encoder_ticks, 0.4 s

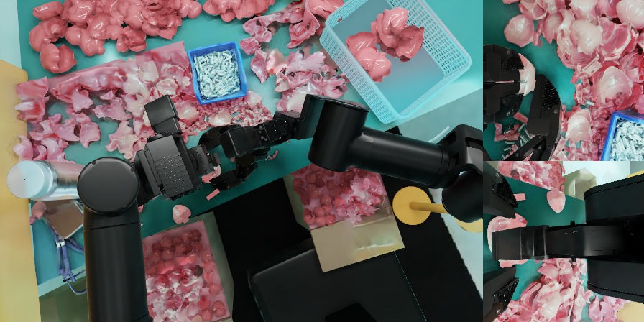R joints -71 -4 72 -61 -38 30 42, 530 218 14, 3 80 -60, 100 -4 0, 65. L joints -95 34 -95 -49 160 74 58, 532 212 32, 3 -14 -99, -3 -99 14, 3. Camera 452 155 752, 8 -3 -100, -40 -91 0
1238,2000,2870,1355,1616,2390,2524,65,969,2430,966,1485,3866,2891,2712,3

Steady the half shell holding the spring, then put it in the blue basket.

1238,2000,2870,1355,1616,2390,2524,54,975,2429,965,1490,3846,2890,2689,0
